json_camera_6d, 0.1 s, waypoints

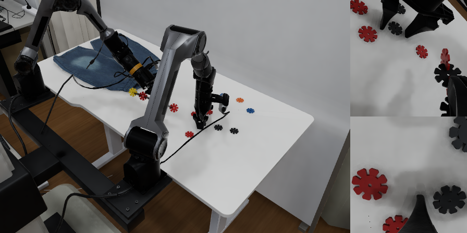R 101 19 1170, 0 75 66, -19 65 -74, 49. L -46 -65 1115, 66 75 -2, -19 15 -97, 2. Camera 794, 0 -76 -66
{"right": {"position": [0.101, 0.019, 1.170], "rotation": [0.981, 0.128, -0.144, -0.192, 0.647, -0.738], "gripper": 0.049}, "left": {"position": [-0.046, -0.065, 1.115], "rotation": [0.727, -0.644, -0.237, -0.188, 0.146, -0.971], "gripper": 0.002}}

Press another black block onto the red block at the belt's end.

{"right": {"position": [0.101, 0.023, 1.170], "rotation": [0.982, 0.129, -0.135, -0.186, 0.635, -0.750], "gripper": 0.010}, "left": {"position": [-0.046, -0.064, 1.115], "rotation": [0.724, -0.648, -0.237, -0.186, 0.149, -0.971], "gripper": 0.000}}
